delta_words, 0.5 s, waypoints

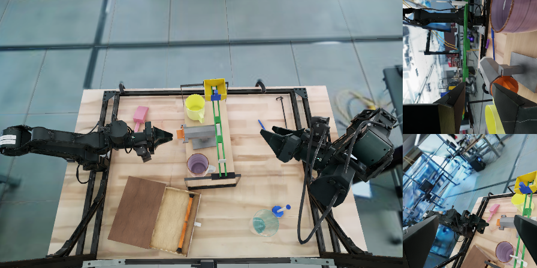R 164 560 251, -76 22 61, 56 70 44, 80. L -134 835 357, 98 15 15, -14 99 -2, 30. Camera 1036, -2 92 40, 100 2 0

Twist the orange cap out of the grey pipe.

R right 0 tipaway 0 open 1 L left 10 down 51 away 30 tipaway 0 open 1
